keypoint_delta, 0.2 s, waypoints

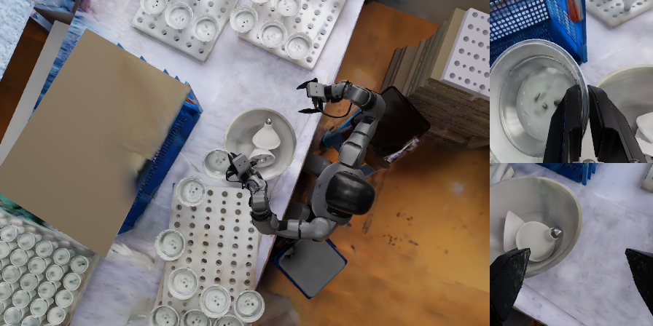R 196 1229 333, -80 60 -5, -5 2 100, 82. L -55 1227 128, -54 46 71, 83 12 55, 6. Camera 1504, 0 100 8, 100 0 0

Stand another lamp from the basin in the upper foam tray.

R500500500 L489495467486502489497500496
